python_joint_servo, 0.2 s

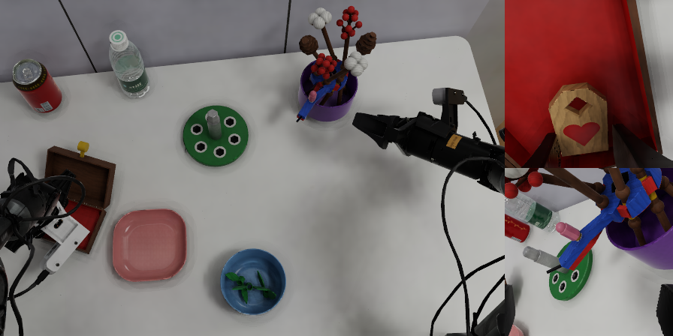R joints -21 106 -47 -85 -62 90, 400 -249 158, 61 70 -36, 25 -61 -76, 85. L joints -3 110 -52 33 29 98, 344 344 20, 19 25 -95, -77 63 1, 34. Camera 17 -1 1018, 35 -4 -94, -12 -99 0
right.servo_j([-0.359, 1.858, -0.821, -1.479, -1.076, 1.566])
right.gripper.move(0.085)
left.servo_j([-0.048, 1.918, -0.906, 0.581, 0.511, 1.716])
left.gripper.move(0.034)

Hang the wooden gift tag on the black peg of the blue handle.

left.servo_j([-0.047, 1.925, -0.902, 0.586, 0.490, 1.708])
left.gripper.move(0.025)
